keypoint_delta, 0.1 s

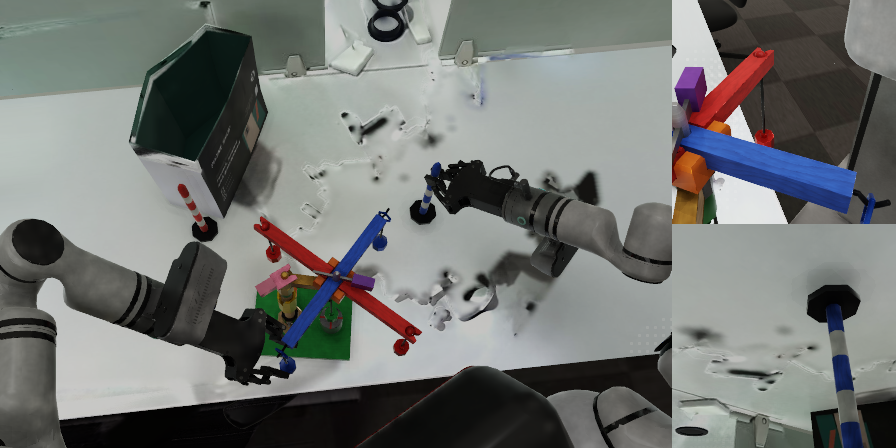R 152 853 404, -68 51 53, -61 0 -79, 12. L -70 775 121, 70 69 -18, -25 0 -97, 34. Camera 1017, 0 93 36, 100 0 0

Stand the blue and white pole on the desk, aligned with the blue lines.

R494504501490499486505499505 L500500500499500495501500504
